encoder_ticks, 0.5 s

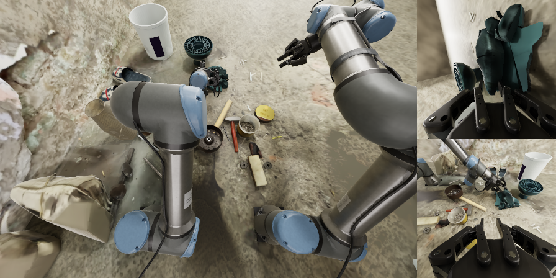R joints -100 -125 -62 -99 137 -112, 682 -318 265, -5 75 -66, 100 7 0, 33. L joints -96 -134 -96 12 93 91, 800 52 83, 79 -3 -61, -61 10 -79, 40. Camera 77 14 769, 40 0 -92, 0 -100 0
911,628,1347,922,3603,777,33,952,518,957,2190,3106,3080,40

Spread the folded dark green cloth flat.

911,628,1347,922,3603,777,33,953,556,929,2133,3100,3079,39
